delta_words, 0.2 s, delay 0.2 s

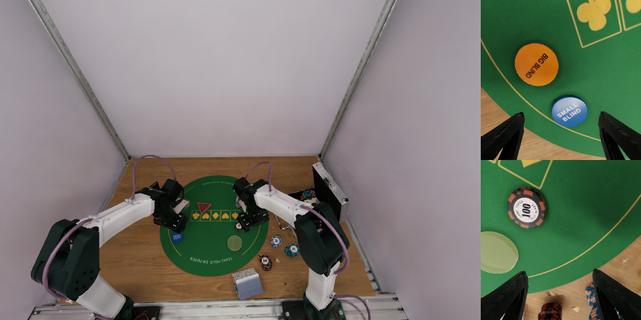R 59 752 349, 1 100 -2, 87 0 49, 57. L -258 760 351, 3 100 9, 93 0 -36, 66. Camera 817, 1 72 69, 100 -1 0

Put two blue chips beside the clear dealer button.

R right 63 up 44 near 39 cw 2 open 1 L left 6 up 12 away 37 tipaway 6 ccw 4 tipright 2 open 1
